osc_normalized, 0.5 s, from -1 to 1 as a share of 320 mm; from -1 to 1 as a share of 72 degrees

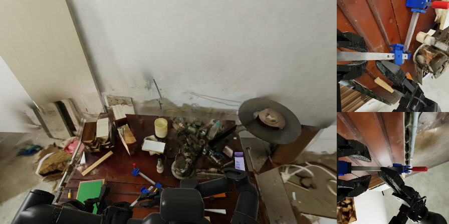R 201 218 94, -11 92 -38, 35 40 85, 34. L 172 263 86, 27 -75 -61, -57 -63 52, 20. Camera -92 34 1226, 68 4 -74, 7 -100 1

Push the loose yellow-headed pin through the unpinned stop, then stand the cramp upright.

[-0.003, 0.027, -0.012, 0.000, 0.000, 0.000, 0.29, 0.000, 0.000, 0.000, 0.000, 0.000, 0.000, 1.00]
